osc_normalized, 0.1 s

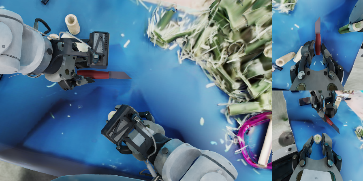R 315 80 64, 39 79 -47, 90 -44 1, 26. L 400 158 44, 10 -54 -84, -98 -19 0, 20. Camera 190 8 995, 20 4 -98, 21 -98 0

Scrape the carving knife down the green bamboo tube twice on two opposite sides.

[0.000, 0.000, 0.000, 0.000, 0.000, 0.000, 1.00, -0.053, 0.035, 0.014, -0.007, -0.003, -0.032, 1.00]
